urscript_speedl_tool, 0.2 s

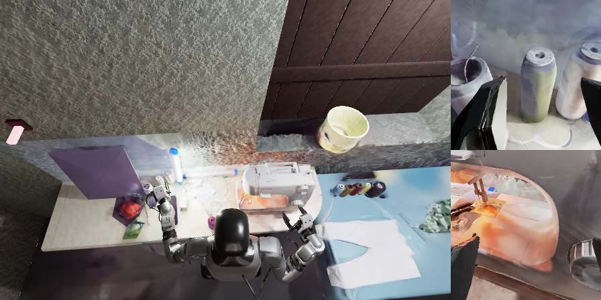R 320 1012 262, -38 26 89, 92 4 38, 80. L -335 1088 413, -41 27 87, 90 -1 43, 51. Camera 1217, 1 86 50, 100 -1 0

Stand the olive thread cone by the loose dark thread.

speedl(in_tool([0.000, 0.000, 0.000, 0.00, 0.00, 0.00]), a=5) # right
rq_move(0) # right
speedl(in_tool([0.003, -0.001, 0.000, 0.00, 0.00, 0.00]), a=5) # left
rq_move(93) # left
